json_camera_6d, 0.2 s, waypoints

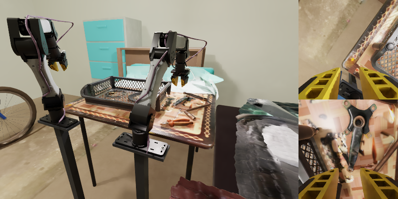R 185 -91 906, 6 89 45, 82 21 -53, 35. L -525 -180 875, -6 73 68, 98 -9 18, 31. Camera 373, -1 -93 -37
{"right": {"position": [0.185, -0.091, 0.906], "rotation": [0.566, -0.406, 0.718, 0.822, 0.213, -0.527], "gripper": 0.035}, "left": {"position": [-0.525, -0.180, 0.875], "rotation": [-0.190, -0.675, 0.713, 0.980, -0.089, 0.177], "gripper": 0.031}}

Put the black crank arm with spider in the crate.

{"right": {"position": [0.207, -0.083, 0.922], "rotation": [0.638, -0.418, 0.647, 0.764, 0.234, -0.602], "gripper": 0.042}, "left": {"position": [-0.525, -0.181, 0.875], "rotation": [-0.190, -0.676, 0.712, 0.980, -0.090, 0.176], "gripper": 0.032}}
